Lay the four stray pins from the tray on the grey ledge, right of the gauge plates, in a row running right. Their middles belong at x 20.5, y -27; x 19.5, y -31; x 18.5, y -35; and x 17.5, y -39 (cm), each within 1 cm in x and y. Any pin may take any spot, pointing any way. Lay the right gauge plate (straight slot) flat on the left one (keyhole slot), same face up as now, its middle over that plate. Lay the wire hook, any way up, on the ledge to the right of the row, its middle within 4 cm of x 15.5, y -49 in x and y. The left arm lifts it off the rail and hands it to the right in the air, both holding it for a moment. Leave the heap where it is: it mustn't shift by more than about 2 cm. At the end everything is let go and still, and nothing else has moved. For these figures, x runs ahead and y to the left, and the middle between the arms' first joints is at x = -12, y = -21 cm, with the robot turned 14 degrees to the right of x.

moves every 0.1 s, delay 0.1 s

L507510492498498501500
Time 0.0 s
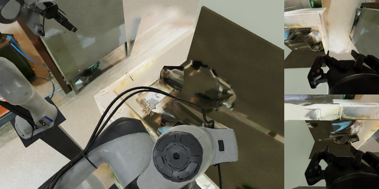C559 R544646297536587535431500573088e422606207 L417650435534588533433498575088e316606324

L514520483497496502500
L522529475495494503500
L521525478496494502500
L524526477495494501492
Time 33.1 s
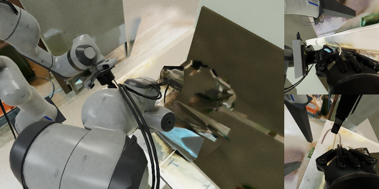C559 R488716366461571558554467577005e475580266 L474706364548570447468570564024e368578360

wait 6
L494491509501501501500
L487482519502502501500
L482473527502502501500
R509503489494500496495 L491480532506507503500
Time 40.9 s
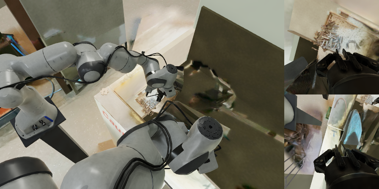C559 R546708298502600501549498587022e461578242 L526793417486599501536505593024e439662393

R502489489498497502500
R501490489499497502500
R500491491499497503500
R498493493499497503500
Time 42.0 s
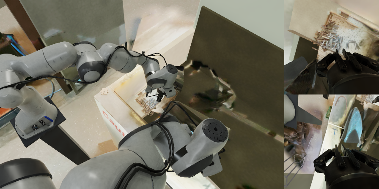C559 R548707295502600501548498587022e461578241 L526793417486599501536504593024e439662393

R496495496499497502500
R498496497
R499498498
hold
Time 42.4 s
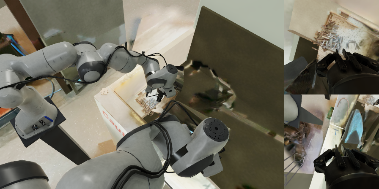C559 R547705294500600500546500589022e460579240 L526793417486599501536504593024e439662393

hold
hold
hold
hold
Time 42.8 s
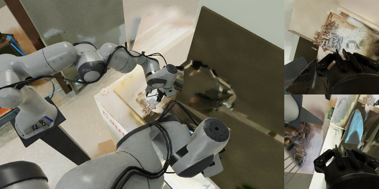C559 R547705294500600500546500589022e459579240 L526793417485599501535504593024e439662393

hold
L500503501
L499506501
L499507501
L498509501
L499510501
L500509501
L501509501
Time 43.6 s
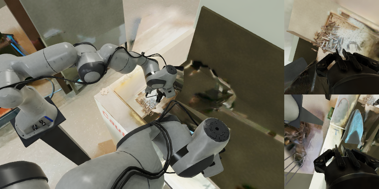C559 R547705294500600500546500589022e459579240 L525795418485599501535505593024e439664393

L501510501
L502509501
L502509501
L502508501
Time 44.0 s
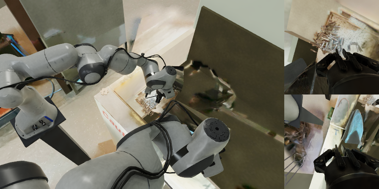C559 R547705294500600500546500589022e459579240 L525797418484599501535505594024e438665393

L502507501
L502507501
L503507501
L503507501
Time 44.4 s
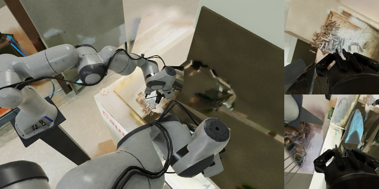C559 R547705294500600500546500589022e460579240 L524799418484599501535505594024e438667393

L503507501
L502507501
L502508501
L501509500
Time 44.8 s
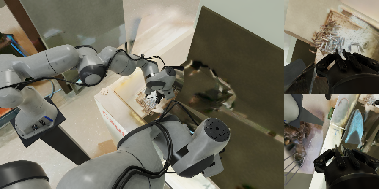C559 R547705294500600500546500589022e460579240 L525799418485599501535505594024e438668393

L500500500500500500500
hold
hold
hold
L500501500500500500488
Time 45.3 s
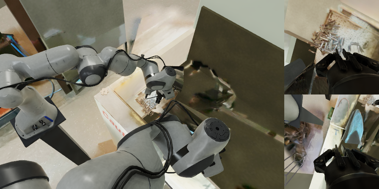C559 R547705294500600500546500589022e460579240 L525799418485599501535505594024e438668393

L500502500500500500488
L500502500500500500480
L500502500500500500489
L500502500500500500490
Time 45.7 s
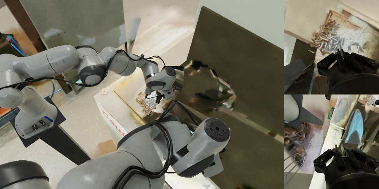C559 R547705294500600500546500589022e460579240 L525799418485599501535504594008e438668393

hold
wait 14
L501478497
L501455493
L494436481
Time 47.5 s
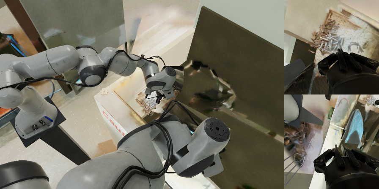C559 R547705294500600500546500589022e460579240 L525799418485599501535504594005e438667392

L484421468499499499495
L480433469
L469433464
L460433462499500499496
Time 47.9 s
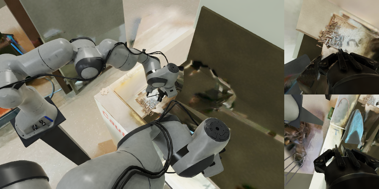C559 R547705294500600500546500589022e460579240 L526784413486599502535503594005e439652391

L464448469
L459441469499500498496
L455434469499499497496
L461445475499499497496
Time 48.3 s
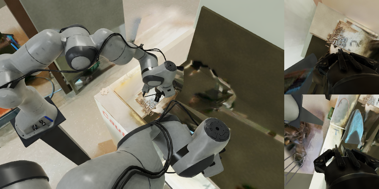C559 R547705294500600500546500589022e460579240 L520770405486599501534503594005e435633389

L456438473499499496495
L453433471499499495496
L459446476498499496496
L454440473498499496496
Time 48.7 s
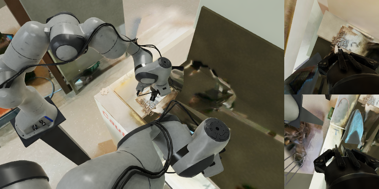C559 R547705294500600500546500589022e460579240 L513758400488599502534502594005e429619387

L451435472498499495496
L459448477499499495496
L451447471499499495495
L444448466499499494496
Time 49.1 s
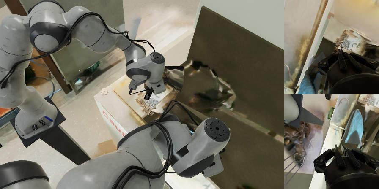C559 R547705294500600500546500589022e460579240 L506745394490600501534502594005e420605384

L440458461499498494495
L438466461500499495496
L438474464500499495495
L450481473500499495495
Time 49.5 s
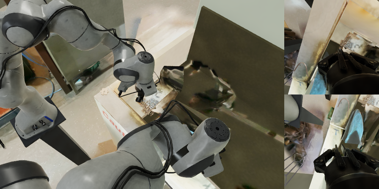C559 R547705294500600500546500589022e460579240 L495736384493600500533502594005e409595379

L452487474500499495495
L452492473501499495495
L451494470501499496496
L456494473501499496496
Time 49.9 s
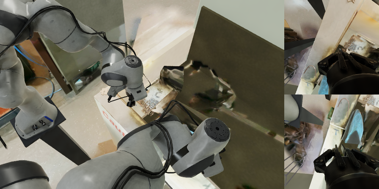C559 R547705294500600500546500589022e460579240 L483735375496600499532502595005e401589375

L463498478501499496496
L469502483501499496496
L474505487501499496496
L477505489501500497496
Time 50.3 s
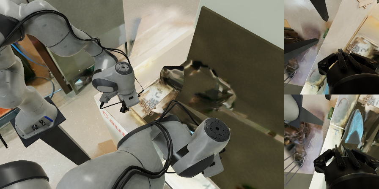C559 R547705294500600500546500589022e460579240 L477737370497600499532502595005e399587373

L480504490501500497496
L484502492501500497496
L487502494501501497496
L488504496
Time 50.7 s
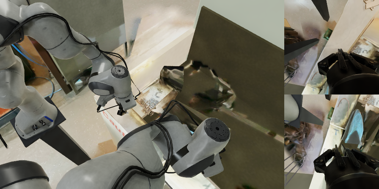C559 R547705294500600500546500589022e460579240 L474739367497600499531502595005e399587372

L489506497
L490507497
L490507497
L491504498
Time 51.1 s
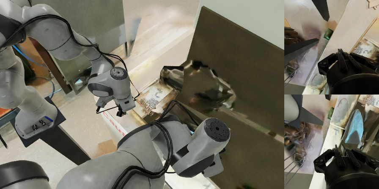C559 R547705294500600500546500589022e460579240 L473742367497600499531502595005e400588373

L492501499
L492498499
L492497499
L492497499
L492497499
L492497499
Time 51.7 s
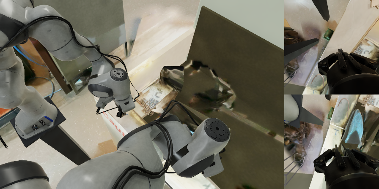C559 R547705294500600500546500589022e460579240 L473743367498600499531502595005e401588373

L492497499
L491498499
L492498500
L494498501
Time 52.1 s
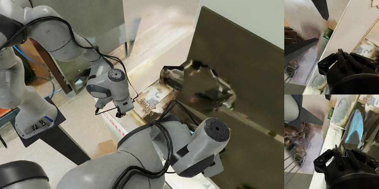C559 R547705294500600500546500589022e460579240 L472743366500600499532501595005e401588373

L495498501
L495498501
L495498501
L495498501
L495498501
L497498501
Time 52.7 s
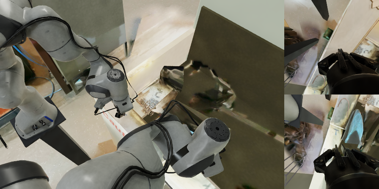C559 R547705294500600500546500589022e460579240 L471743366499600499532501595005e400588372

L499498501
L500498501
L501498501500500500516
L501498501500500500516
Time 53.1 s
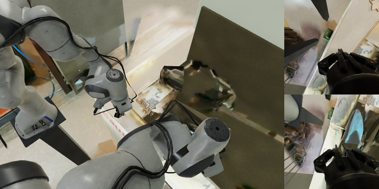C559 R547705294500600500546500589022e460579240 L471743366499600499532501595006e400588372

L501498501500500500514
L502497501
L503497500
L503497500
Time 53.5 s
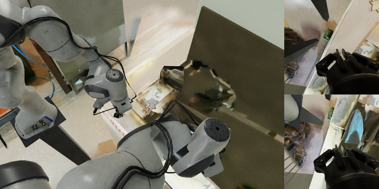C559 R547705294500600500546500589022e460579240 L470743366499600500532501595020e399588372

L503497500
L503497500
L503497500
L503497500
L503497500
L509479505
L515462509
L525464517500499502500
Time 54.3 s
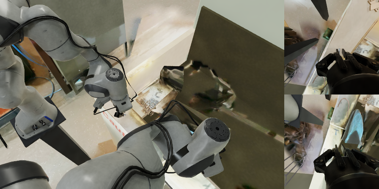C559 R547705294500600500546500589022e460579240 L472740367500600500531500595020e398587372

L533472523
L538485526500500503500
L529498520499501504500
L530507521499501504500
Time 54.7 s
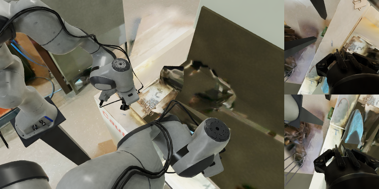C559 R547705294500600500546500589022e460579240 L480730373501600502529498596020e395585372

L534512524499501504500
L540514528499501505500
L533514523499502505500
L534518525499502505500
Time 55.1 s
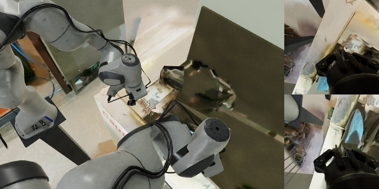C559 R547705294500600500546500589022e460579240 L489729379500600502528498596020e400588374

L535522527499502504500
L538525531499501504500
L530523525498501504500
L528529526498501504500
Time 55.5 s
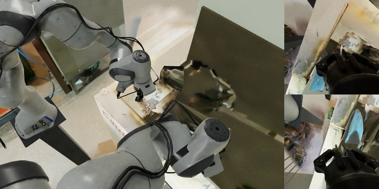C559 R547705294500600500546500589022e460579240 L498732385499600503528497596020e407593378

L527534527499502504500
L529538531499502504500
L523533525499502504500
L522537525499502504500
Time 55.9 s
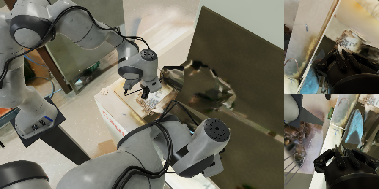C559 R547705294500600500546500589022e460579240 L506738393498600503528498596020e415600382

L521541526499502504500
L522545529499501504500
L517539524499501504500
L518542525499501504500
